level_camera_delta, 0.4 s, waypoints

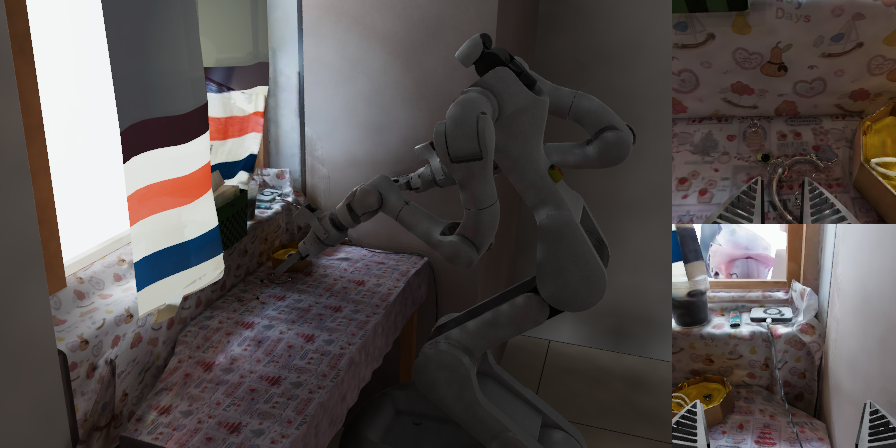R 135 630 2032, -85 37 38, 40 -1 91, 119. L -151 801 1830, -66 69 31, 43 0 90, 28. Camera 847, 0 34 94, 100 0 0

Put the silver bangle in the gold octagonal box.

L498508498500499500502
